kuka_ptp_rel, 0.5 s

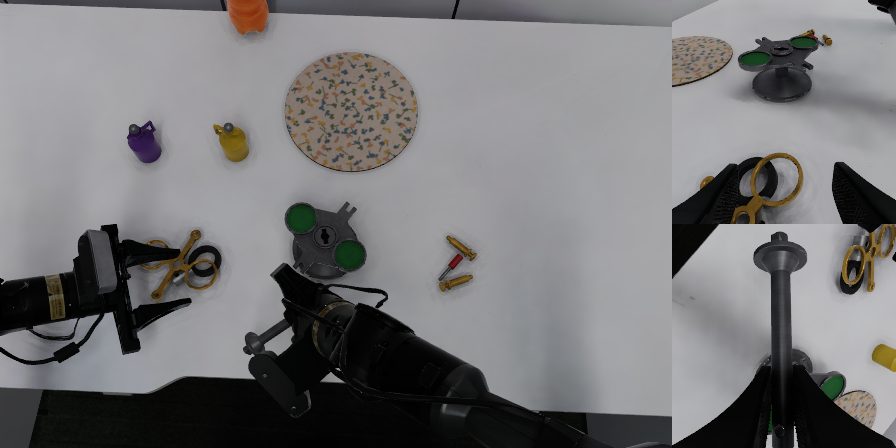R joints 57 100 -61 -11 31 -71, 237 14 135, 30 32 -90, 63 65 44, 12. L joints 18 117 -33 92 -66 -8, 285 188 68, 29 -86 -42, -95 -31 -2, 59. Camera 104 -28 872, 31 1 -95, 4 -100 0

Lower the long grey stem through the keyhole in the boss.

R: PTP_REL {A1 3.57, A2 6.02, A3 -7.07, A4 -34.60, A5 16.23, A6 3.34}
R: GRIP(0.0)
L: GRIP(60.5)
